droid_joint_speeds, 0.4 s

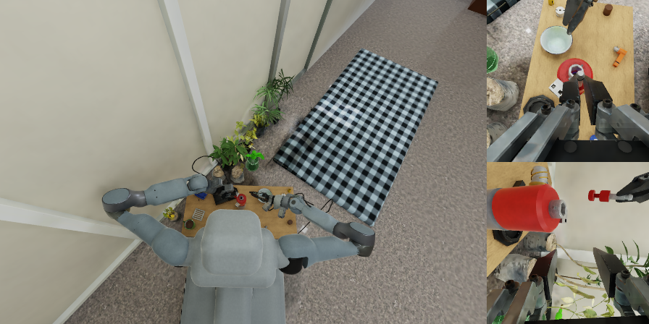R joints -26 17 -54 108 -51 19 20, 350 -86 323, 33 88 -35, 11 33 94, 42. L joints -19 -29 76 -122 -59 32 21, 329 16 367, 4 -63 -78, -99 -13 5, 8. Camera -4 -20 1557, 42 -1 -91, 2 -100 2

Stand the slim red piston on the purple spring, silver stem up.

[0.00, 0.00, 0.00, 0.00, 0.00, 0.00, 0.00, 0.59, 0.03, -0.28, 0.15, 0.35, 0.33, -0.62, 0.37, 1.00]
